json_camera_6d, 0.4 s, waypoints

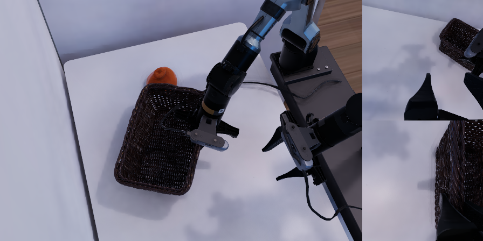R 43 57 1148, -24 67 70, -95 -30 -4, 15. L 200 89 960, -64 49 59, -38 -87 31, 61. Camera 1112, 0 -50 -87
{"right": {"position": [0.043, 0.057, 1.148], "rotation": [-0.184, 0.678, -0.712, -0.952, -0.303, -0.043], "gripper": 0.015}, "left": {"position": [0.200, 0.089, 0.960], "rotation": [-0.666, 0.022, -0.745, -0.379, -0.871, 0.313], "gripper": 0.061}}

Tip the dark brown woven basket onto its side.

{"right": {"position": [0.022, 0.086, 1.118], "rotation": [-0.490, 0.550, -0.677, -0.801, -0.590, 0.100], "gripper": 0.000}, "left": {"position": [0.200, 0.089, 0.960], "rotation": [-0.666, 0.022, -0.745, -0.379, -0.871, 0.313], "gripper": 0.060}}
